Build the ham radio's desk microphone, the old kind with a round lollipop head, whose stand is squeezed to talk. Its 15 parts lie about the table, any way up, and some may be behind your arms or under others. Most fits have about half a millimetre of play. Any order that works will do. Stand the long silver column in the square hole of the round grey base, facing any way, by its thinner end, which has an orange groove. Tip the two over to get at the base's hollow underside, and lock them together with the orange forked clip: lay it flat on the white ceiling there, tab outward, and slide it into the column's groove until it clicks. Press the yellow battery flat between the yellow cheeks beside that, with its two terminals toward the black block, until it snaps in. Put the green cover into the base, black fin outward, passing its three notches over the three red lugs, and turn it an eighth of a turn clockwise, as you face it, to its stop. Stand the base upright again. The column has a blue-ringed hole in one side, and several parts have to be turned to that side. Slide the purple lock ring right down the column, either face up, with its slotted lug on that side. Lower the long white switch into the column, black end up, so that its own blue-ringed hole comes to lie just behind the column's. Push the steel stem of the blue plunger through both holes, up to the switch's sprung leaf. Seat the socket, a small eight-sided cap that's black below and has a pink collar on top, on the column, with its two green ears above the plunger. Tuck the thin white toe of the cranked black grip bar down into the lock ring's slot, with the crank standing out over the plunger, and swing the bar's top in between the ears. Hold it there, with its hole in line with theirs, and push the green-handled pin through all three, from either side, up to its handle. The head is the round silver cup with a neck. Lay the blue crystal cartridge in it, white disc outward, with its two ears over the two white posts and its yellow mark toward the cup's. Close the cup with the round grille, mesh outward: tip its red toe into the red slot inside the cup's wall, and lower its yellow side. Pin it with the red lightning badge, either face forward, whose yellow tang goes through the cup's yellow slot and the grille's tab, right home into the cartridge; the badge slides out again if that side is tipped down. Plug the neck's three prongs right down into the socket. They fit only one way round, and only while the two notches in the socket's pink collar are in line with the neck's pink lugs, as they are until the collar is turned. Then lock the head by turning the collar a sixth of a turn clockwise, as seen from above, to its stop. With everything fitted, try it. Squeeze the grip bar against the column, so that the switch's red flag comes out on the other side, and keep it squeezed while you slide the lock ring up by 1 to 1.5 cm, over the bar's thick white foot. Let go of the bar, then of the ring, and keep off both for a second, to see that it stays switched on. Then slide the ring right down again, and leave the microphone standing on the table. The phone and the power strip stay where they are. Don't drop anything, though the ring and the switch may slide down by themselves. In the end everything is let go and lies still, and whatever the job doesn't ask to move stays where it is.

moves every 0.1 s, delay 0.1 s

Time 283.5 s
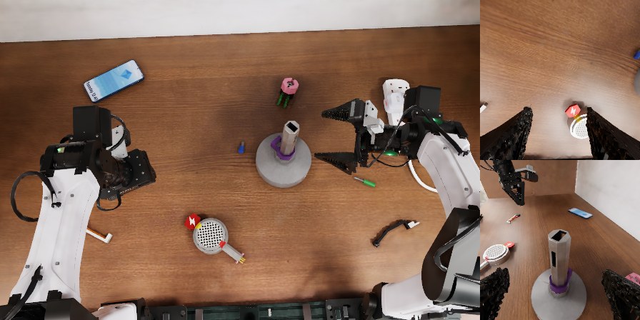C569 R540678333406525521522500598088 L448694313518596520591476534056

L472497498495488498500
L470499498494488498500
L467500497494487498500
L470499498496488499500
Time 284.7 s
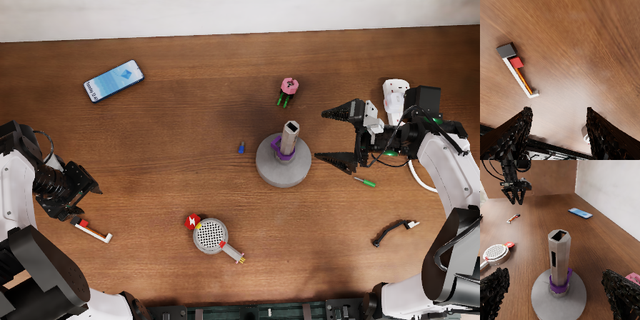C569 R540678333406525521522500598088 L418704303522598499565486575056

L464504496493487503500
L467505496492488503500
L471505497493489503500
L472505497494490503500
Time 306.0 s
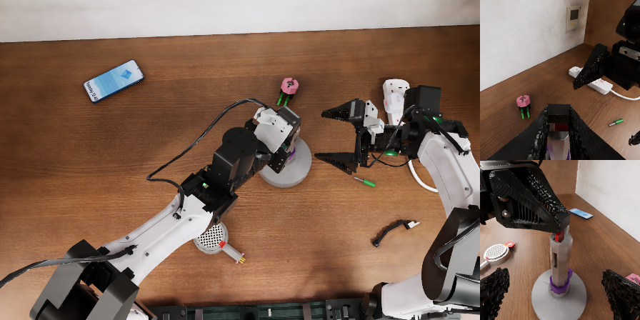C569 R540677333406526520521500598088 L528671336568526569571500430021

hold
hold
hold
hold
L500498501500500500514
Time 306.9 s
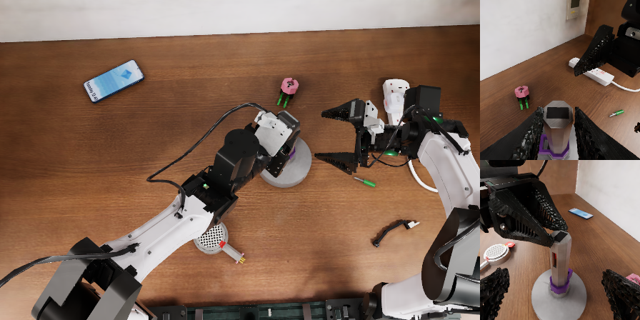C569 R540677333406526520521500598088 L527678335566532567571499430033

L489462491508500494500
L492462493508500494500
L493467494507500495500
L493470494506501495500
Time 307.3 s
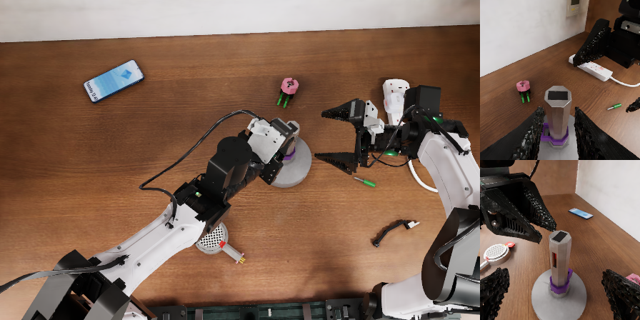C569 R540677333406526520521500598088 L524677332566533567572499430033

L493469494506501495500
L494468494506501495500
L496467496507501495500
L498468499507501494500
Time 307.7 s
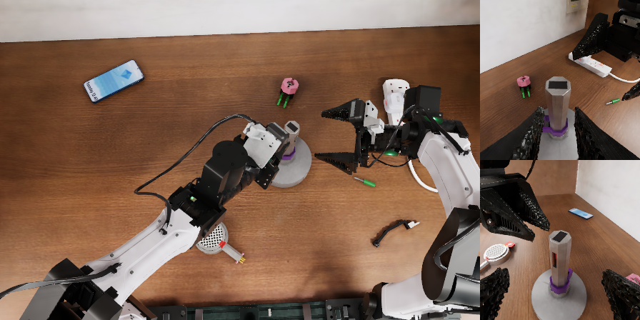C569 R540677333406526520521500598088 L522677329566534567572499430033

L499469500507500494500
L499469500507500494500
L500468501507500494500
L500467501507500494500
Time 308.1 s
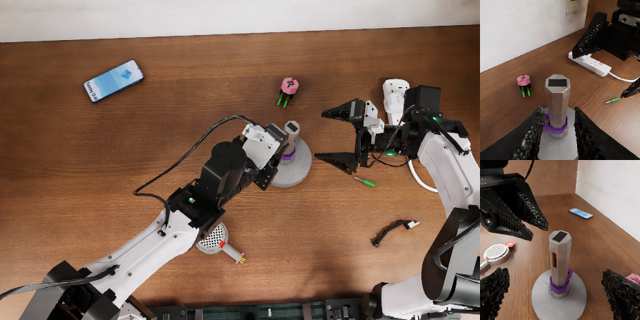C569 R540677333406526520521500598088 L521677329566534567571499430033

L500471501507500495500
L501479502505500496500
L501488502503500498500
L501493502
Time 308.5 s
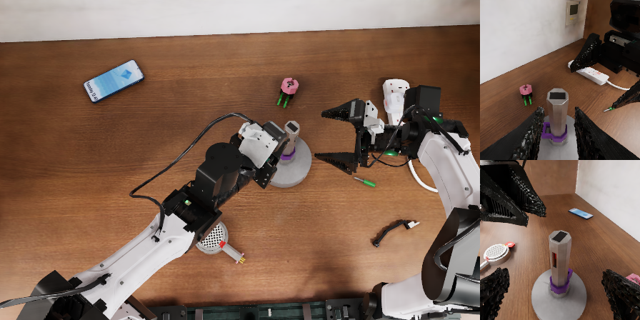C569 R540677333406526520521500598088 L521671329567528568571500430033

L501493502
L501494502
L501493502
L501495502
L501497501
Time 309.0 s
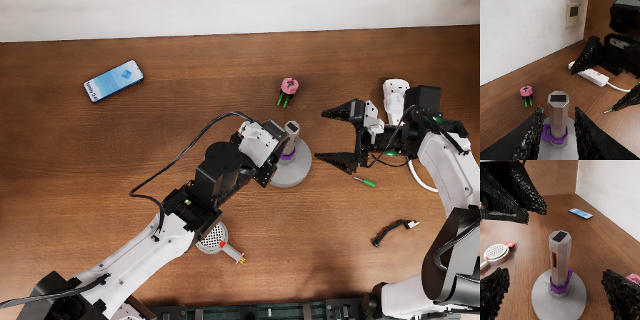C569 R540677333406526520521500598088 L521670329567527569572500430033

hold
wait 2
R497499498499505499500 L487503494
R494497495498511499500 L474507488
R492497487491515500500 L465512482
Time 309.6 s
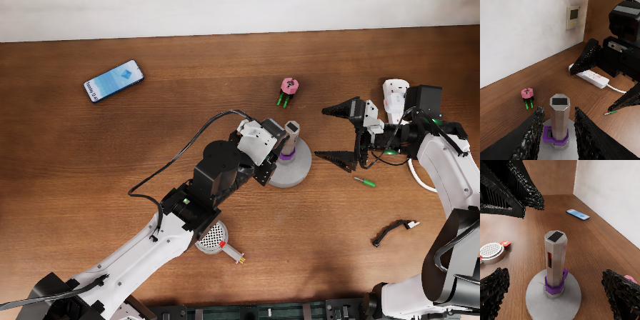C569 R540677334407524526525490596088 L518667329567524570572500431033

R491495487484518501500 L462522478497502502500
R492499493481520502500 L463528477496502503500
R495503498482521501500 L465529477495503503500
R496503500483522501500 L466530475495503503500
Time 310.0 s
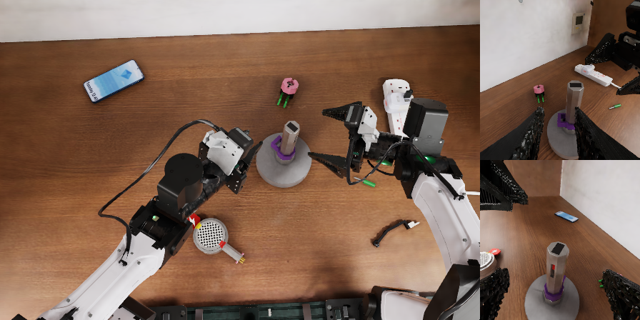C569 R537673331411525538539495592088 L504668324566522572573501432033

R497502502486523501500 L465530475495503503500
R499501503488523500500 L467530475495504503500
R500502504489523500500 L468530475495504502500
R501501505491524500500 L468531474495505502500
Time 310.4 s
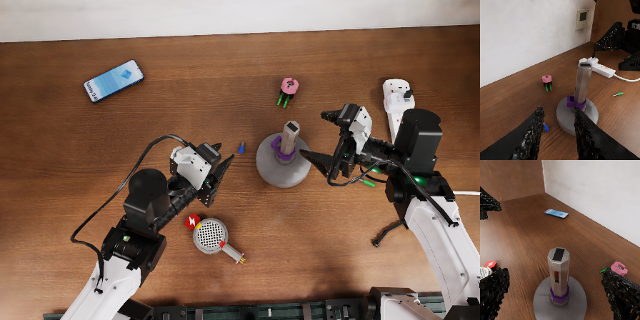C569 R535672331418529549552503585088 L493670319565522572574502433033

R501502505493524499500 L470531474495505502500
R502501505493525499468 L471529474495505502500
R504501506494526499468 L471529473495506501500
R505502506494525499485 L472528473495506501500
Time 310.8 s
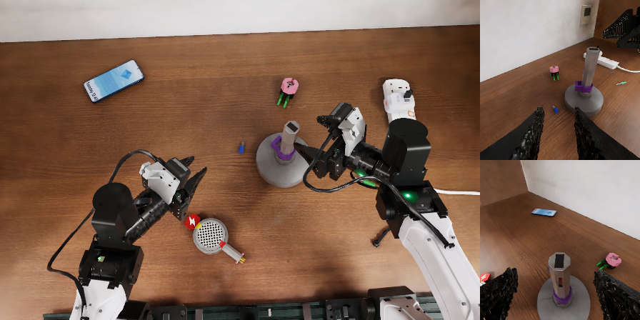C569 R532670331429533562568507573057 L477674313563524574575502434033

R506498507495526500500 L473523474497507501500
R506494508496527501500 L473518474499508501500
R507489509498526501500 L475514476500509500500
R509491509498526500500 L479516475500510499500
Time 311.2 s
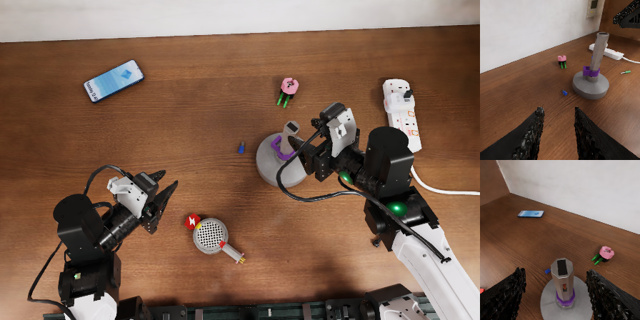C569 R529670331440536571578509562057 L465678308562527574577501436033

R509492509498526500500 L480515476502510499500
R509491508499526500500 L478514477504509499500
R511490508501522501500 L486508485507509501500
R510494508500525501500 L496499494513509505500
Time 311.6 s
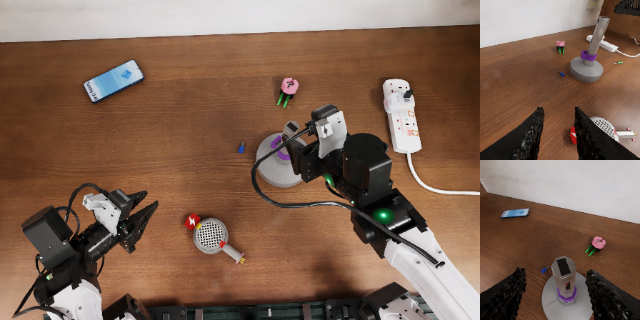C569 R528671332453542578588510547057 L456685300564531570576489435033

R507498507497528500500 L502494498513507505500
R505500506496532499500 L504497498507505501500
R508498507498535500500 L504499498502503498500
R510496507500537500500 L503501498500502497500
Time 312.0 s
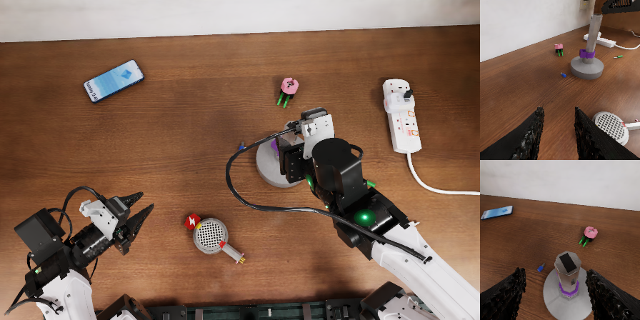C569 R525674331473550582596508526057 L455684300566528569572502430033

R512495507501538501500 L503501498499501496500
R511496506502538501500 L502501498498501496500
R510495505504537502500 L502501499498501497500
R509495505505537502500
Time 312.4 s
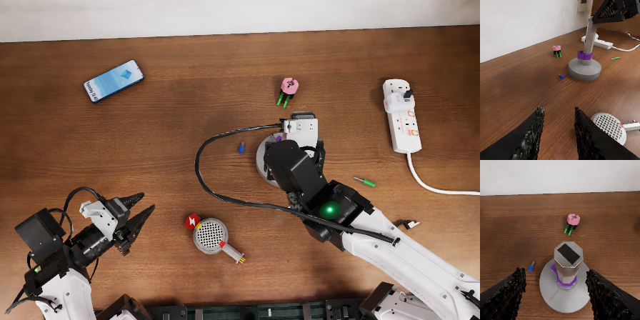C569 R524679331501557582600503497057 L455684299568526568571499429033

R507495505506537502500
R504495505507536503500
R501495505509535504500
R499495506511532505500
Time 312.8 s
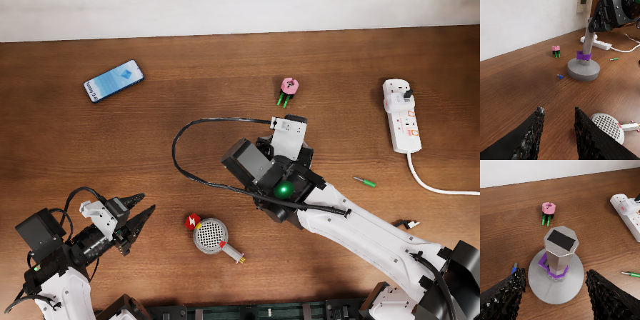C569 R525683330530562572594493467057 L455684299568526568571499429033

R496494506513528506500
R496494506513524505500
R497491506513517505500
R496492506512514504500
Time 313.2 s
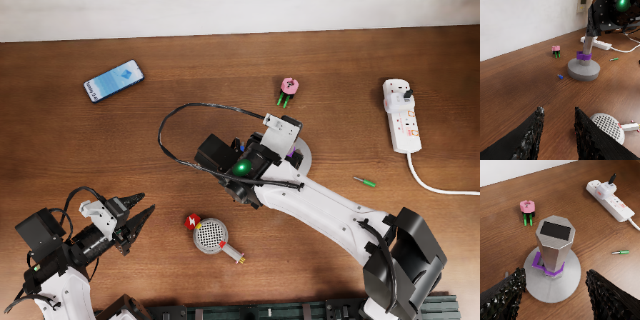C569 R523686330546562564584495445057 L455684299568526568571499429033

R497493504510514502500
R496497505509514500500
R494500505508514500500
R495497505509510501500
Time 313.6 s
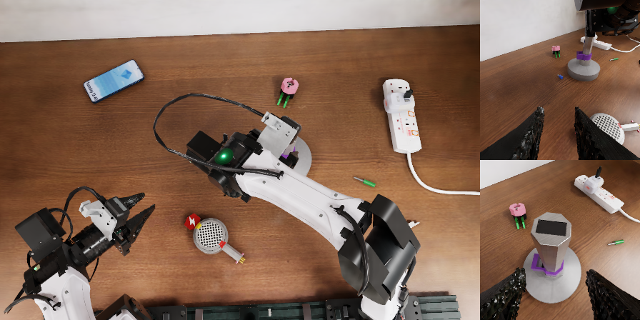C569 R523686329554562557576493436057 L455684299568526568571499429033

R495495505510506502500
R497493504508502501500
R498493503507501500500
R498493503506500499500
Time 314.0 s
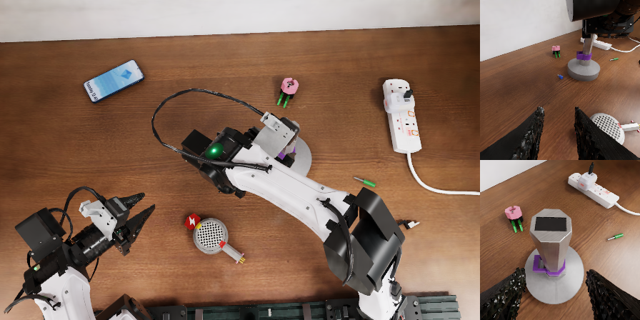C569 R523687330556561555572497430057 L455684299568526568571499429033

R498493503506500498500
R499493503505499498500
R500495503504499498500
R500497503502499498500
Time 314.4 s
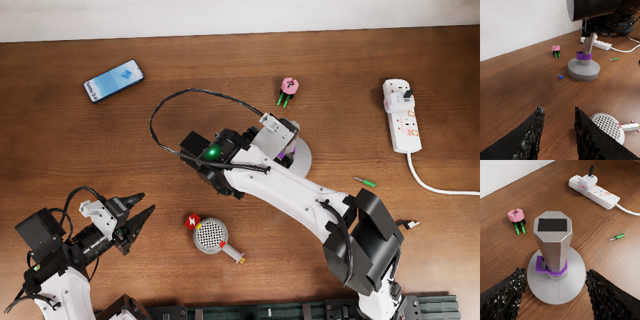C569 R522686330557559557571499430057 L455684299568526568571499429033

R500499502
hold
hold
hold
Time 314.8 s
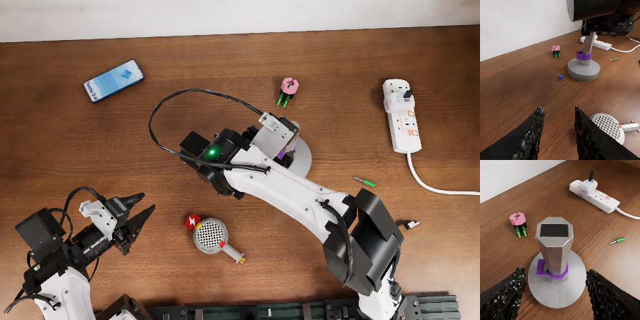C569 R522685331557558558572500430057 L455684299568526568571499429033

hold
R507504502499501500500
R514507505
R517508504
R520507504498501497500
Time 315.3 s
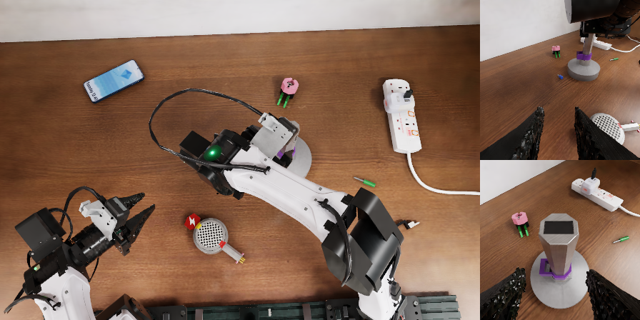C569 R522687332557558559572501430057 L455684299568526568571499429033

R517503505
R515501506
R513499503
R511499503
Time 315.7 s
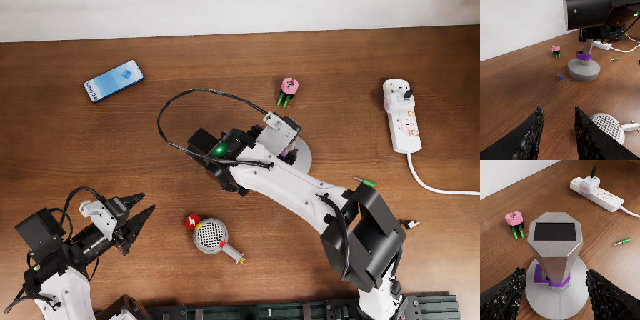C569 R525690334558557558571499430057 L455684299568526568571499429033

R509499504499499499500
R509500505
R511502505499499499500
R510502503
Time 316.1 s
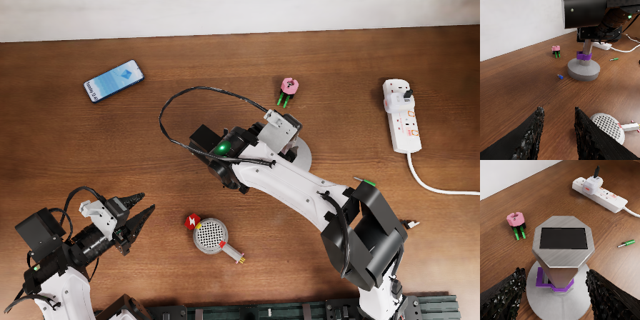C569 R525691336557557559572500431057 L455684299568526568571499429033

R511500501
R510497499
R509497499
R509497499
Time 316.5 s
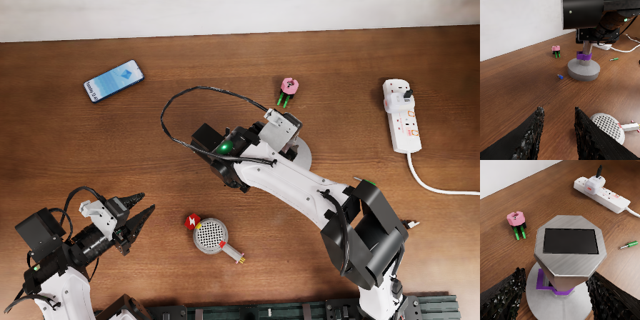C569 R525692337556557559573499431057 L455684299568526568571499429033

R509497499
R507496499
R504494499
R502494500
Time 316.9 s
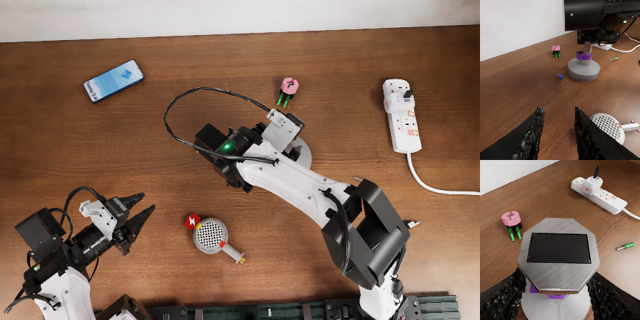C569 R527693336558557558572497431057 L455684299568526568571499429033

R501497500
hold
hold
R500501500500500500460
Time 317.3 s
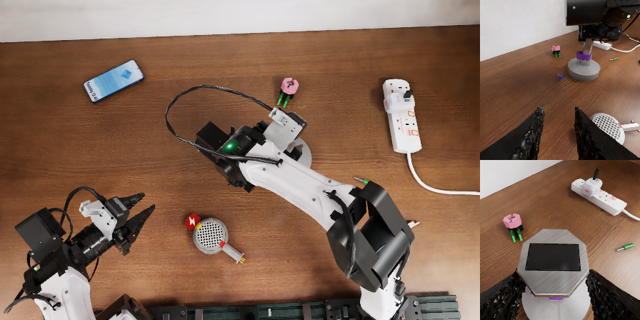C569 R528691336557557559572499431057 L455684299568526568571499429033

R500501500500500500460
R500500500500500500480
R500500500500500500487
R500500500500500500487
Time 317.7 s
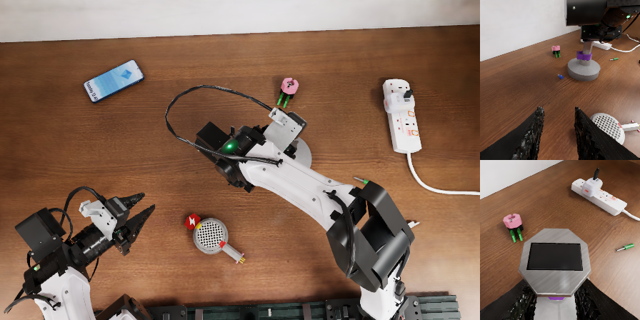C569 R527692336557557559572499431030 L455684299568526568571499429033

R500500500500500500487
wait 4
R500497500500493500490
R500494500500486500490
R500495500499480499490
R500495501499478498490
R499495501498476497490
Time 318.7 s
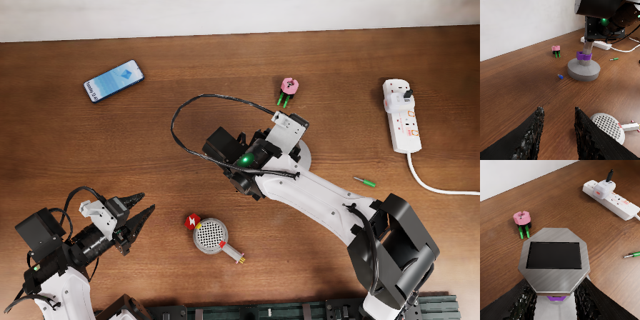C569 R527691336546557568582501443030 L455684299568526568571499429033

R500495502498476497490
R500496502498475497490
R499496502498474496490
R498496501498474496490
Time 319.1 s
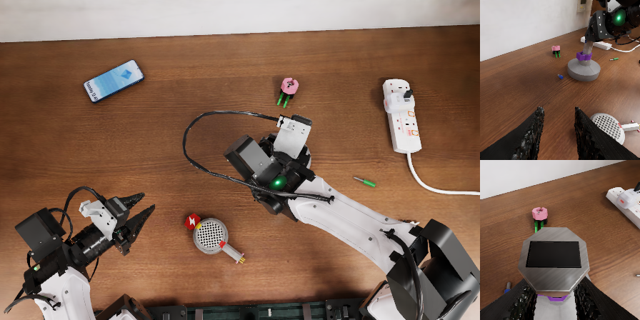C569 R528691336528557578594502465030 L455684299568526568571499429033

R497496502498473496490
R495496502498473497490
R493495502499472497490
R490495501499471498490
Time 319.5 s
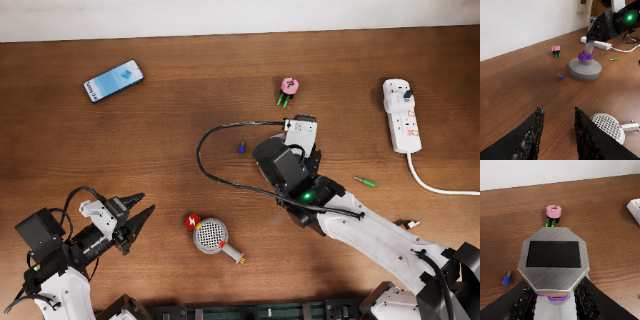C569 R529691337510557582599501488030 L455684299568526568571499429033

R488495500499469498490
R485495499499468499490
R483495498499466499490
R480495497500465500490
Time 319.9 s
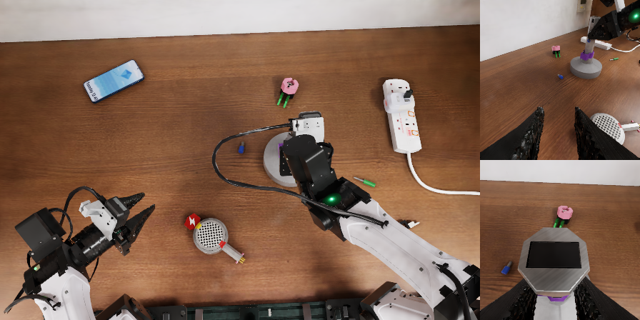C569 R532691338493558581600499510030 L455684299568526568571499429033

R478495495500464500490
R475492498501463501490
R472490500501462502490
R471491497501461502490
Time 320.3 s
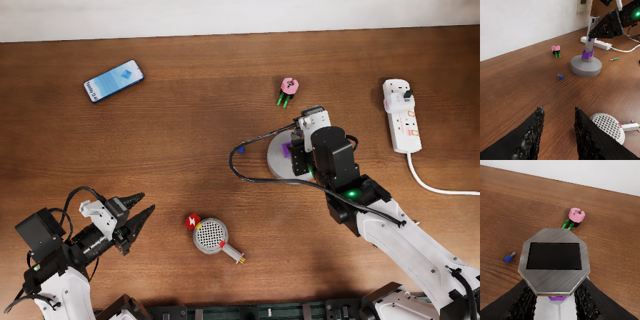C569 R533691339475559577595497532030 L455684299568526568571499429033

R472491495501460503490
R471491494501460503490
R471492492501460503490
R472493491500460504490
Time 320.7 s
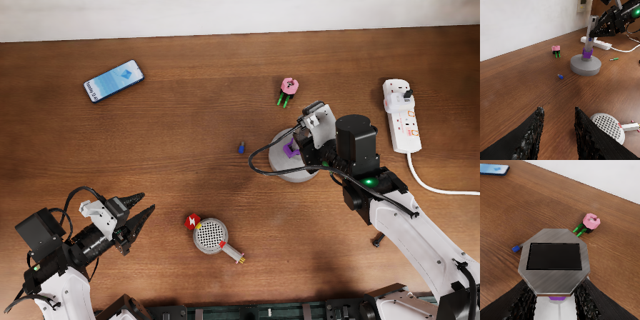C569 R533691340457559568583496556030 L455684299568526568571499429033

R472494489500459505490
R473494489500460506490
R473494487500460506490
R474494486500460507490
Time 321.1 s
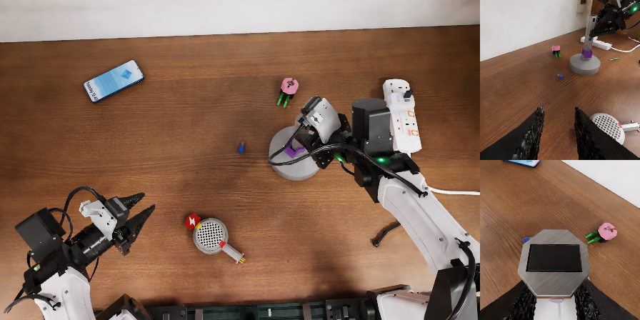C569 R533691341442561553564495576030 L455684299568526568571499429033

R475494486500461508490
R476494487500462509490
R478494488501463509490
R480497490502469509490
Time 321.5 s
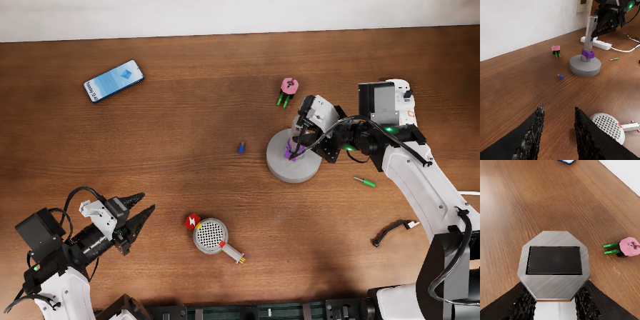C569 R531691339429564531538498592030 L455684299568526568571499429033

R482500491502476510490
R483501492501483509490
R484501492499488509490
R484501493498491508490
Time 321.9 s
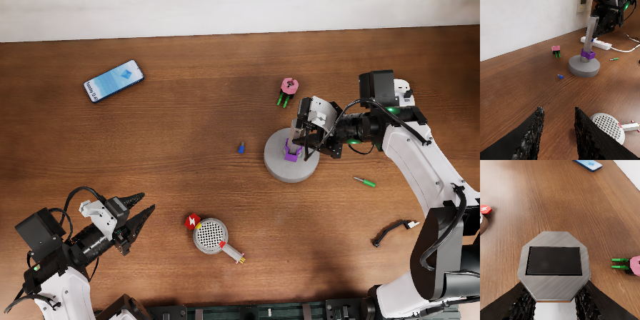C569 R530691338424562519521495598030 L455684299568526568571499429033

R485501493497492508490
R485501493496493508490
R485501494496493508490
R485501494496493508490
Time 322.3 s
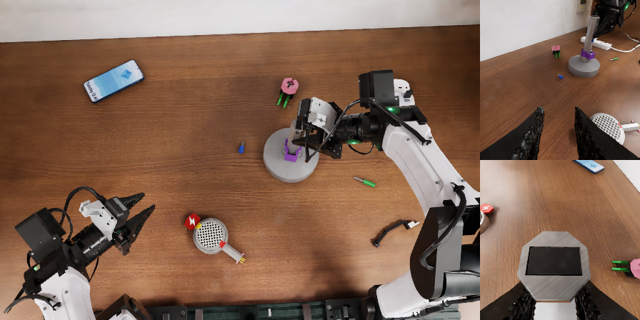C569 R530691338423562518519495598030 L455684299568526568571499429033

R486501493497494507490
R488500493497495506490
R491500494498497504490
R493500495498497503490
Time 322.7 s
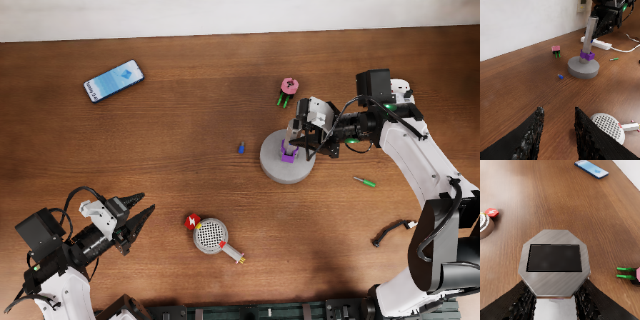C569 R528691338420559515516497599030 L455684299568526568571499429033

R493500495498498502490
R494500496498498502490
R496500497
R499500498
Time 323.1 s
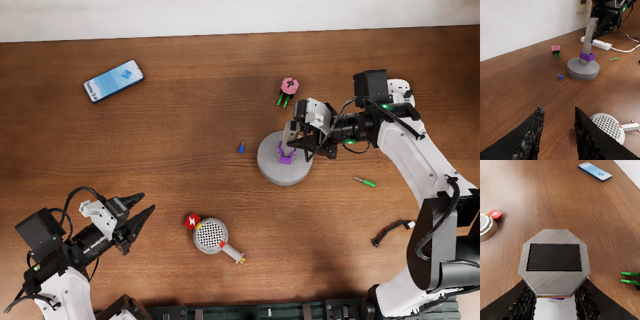C569 R526691337419558513514498599030 L455684299568526568571499429033

hold
hold
R500500499499500500522
R500501499500500500522
